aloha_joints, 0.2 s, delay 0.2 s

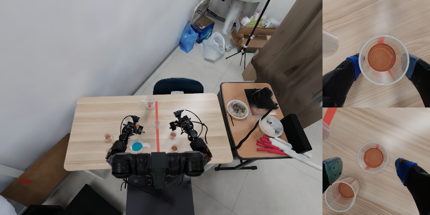R joints 24 27 -32 71 33 8 -45, 381 -141 102, 52 25 -82, 43 -90 0, 70. L joints -25 -25 37 55 -31 -9 31, 374 146 43, 52 -23 -82, -40 -91 1, 49. Camera -171 5 1276, 50 -3 -87, -3 -100 2
[-0.438, -0.428, 0.642, 0.958, -0.545, -0.161, 0.545, 0.53, 0.423, 0.475, -0.551, 1.232, 0.581, 0.141, -0.782, 0.75]

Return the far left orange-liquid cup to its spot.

[-0.445, -0.424, 0.642, 0.938, -0.543, -0.168, 0.535, 0.51, 0.423, 0.475, -0.551, 1.232, 0.581, 0.141, -0.782, 0.75]
